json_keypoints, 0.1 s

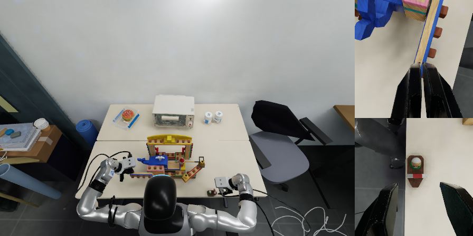R 146 -282 88, -1 50 -87, 100 2 0, 43. L 230 190 148, 12 -49 -87, -97 -24 0, 3. Camera -111 -44 1030, 63 -2 -78, -2 -100 1
{"right": {"points": [147.2, -342.1, 192.1, 114.3, -283.2, 88.0, 177.2, -281.7, 88.0]}, "left": {"points": [215.3, 247.7, 252.1, 218.8, 186.9, 148.2, 240.7, 192.2, 148.2]}}

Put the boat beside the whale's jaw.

{"right": {"points": [146.9, -342.5, 191.9, 113.7, -283.5, 87.8, 177.2, -282.2, 87.7]}, "left": {"points": [215.3, 247.8, 252.2, 218.9, 186.9, 148.2, 240.7, 192.3, 148.3]}}
